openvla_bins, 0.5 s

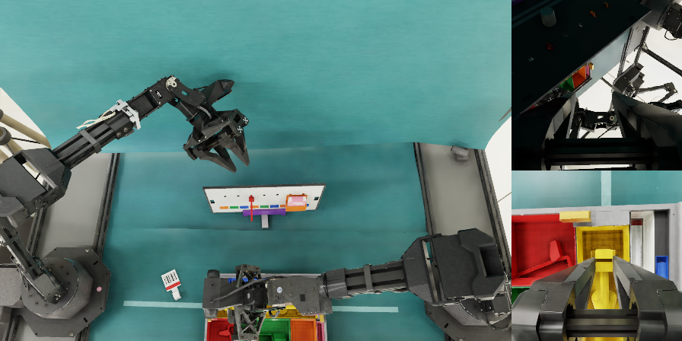R -55 304 938, -47 37 80, 3 -90 44, 15. L -35 -16 868, 64 68 36, 70 -31 -65, 36. Camera 1031, -2 -42 -91

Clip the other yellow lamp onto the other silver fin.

127 131 135 128 128 128 0 128 128 128 128 128 128 150
